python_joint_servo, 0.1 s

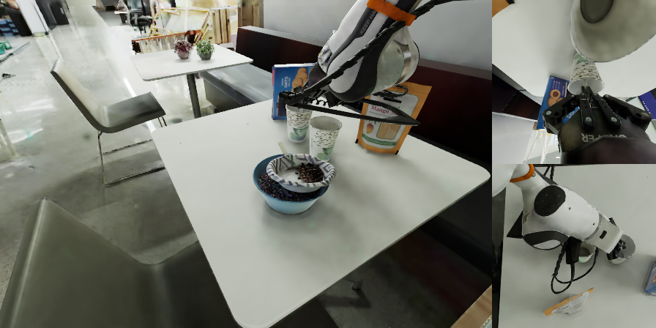R joints -7 26 2 -133 -6 196 1, 657 -39 126, 60 -2 -80, 2 100 0, 10. Camera 121 441 422, 71 -37 -60, -48 -88 -4
arm.servo_j([-0.118, 0.450, 0.032, -2.320, -0.101, 3.425, 0.021])
arm.gripper.move(0.010)

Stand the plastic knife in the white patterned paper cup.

arm.servo_j([-0.089, 0.452, 0.009, -2.320, -0.087, 3.435, 0.024])
arm.gripper.move(0.000)
